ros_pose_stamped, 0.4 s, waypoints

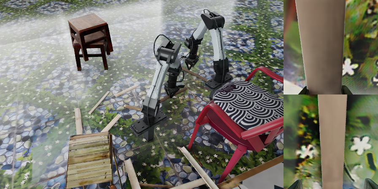R 314 -371 58, -2 0 -100, 19 -98 -1, 51. L 170 -25 47, 0 3 -100, -100 4 0, 25. Camera -552 726 1049, 59 -41 -70, -58 -81 -1
right_pose: {position: {x: 0.3135, y: -0.3708, z: 0.0578}, orientation: {x: -0.995, y: -0.096, z: 0.008, w: 0.002}}
right_gripper: {position: 0.0510}
left_pose: {position: {x: 0.1701, y: -0.0254, z: 0.0475}, orientation: {x: -0.691, y: 0.722, z: 0.013, w: 0.010}}
left_gripper: {position: 0.0246}

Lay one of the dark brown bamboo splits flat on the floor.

right_pose: {position: {x: 0.3131, y: -0.3705, z: 0.0575}, orientation: {x: -0.995, y: -0.097, z: 0.010, w: -0.001}}
right_gripper: {position: 0.0504}
left_pose: {position: {x: 0.1848, y: -0.0228, z: 0.0516}, orientation: {x: -0.660, y: 0.751, z: 0.014, w: 0.006}}
left_gripper: {position: 0.0189}
